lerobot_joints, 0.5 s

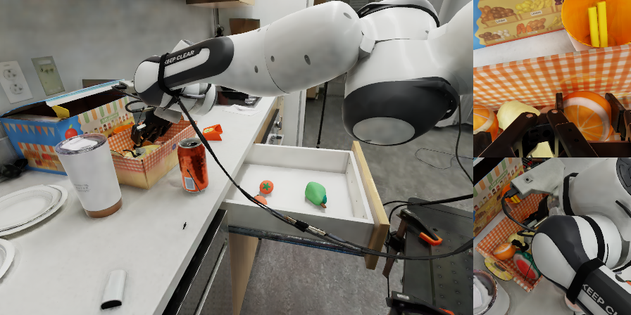R joints 24 71 -42 -50 69 140 152, 919 89 235, 56 21 -80, 12 -98 -17, 46. Camera 301 501 547, 49 -73 -47, -84 -54 -3
{"j1.pos": 23.7, "j2.pos": 71.4, "j3.pos": -41.5, "j4.pos": -49.7, "j5.pos": 68.5, "j6.pos": 140.1, "j7.pos": 151.6, "grip.pos": 52}

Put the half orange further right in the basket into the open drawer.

{"j1.pos": 28.8, "j2.pos": 52.5, "j3.pos": -41.2, "j4.pos": -69.7, "j5.pos": 72.2, "j6.pos": 139.6, "j7.pos": 142.3, "grip.pos": 6}
